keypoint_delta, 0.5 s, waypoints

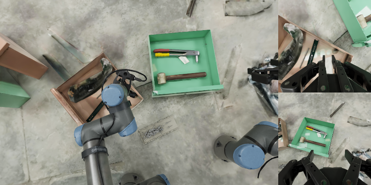R 441 594 181, -18 86 47, 93 -1 36, 87. L -76 870 135, 6 97 22, 94 2 -33, 21. Camera 1027, 0 99 14, 100 0 0

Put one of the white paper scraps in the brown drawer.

L498591505480500506520501491
